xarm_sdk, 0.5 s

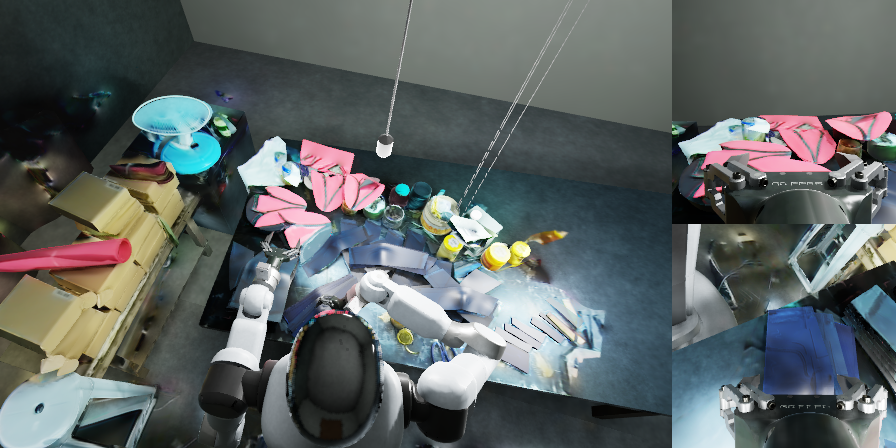R 300 67 41, -14 58 -81, 59 70 40, 93. L 548 226 200, 96 -14 -24, -15 -99 -2, 102. Camera -81 1 1346, 52 4 -86, 9 -100 1
right.set_servo_cartesian([300.3, 66.7, 40.9, 153.5, -25.8, 152.5])
right.set_gripper_position(778)
left.set_servo_cartesian([547.7, 225.8, 199.8, -176.2, -76.4, -12.0])
left.set_gripper_position(850)

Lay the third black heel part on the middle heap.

right.set_servo_cartesian([299.7, 68.0, 40.5, 153.8, -25.7, 152.8])
right.set_gripper_position(587)
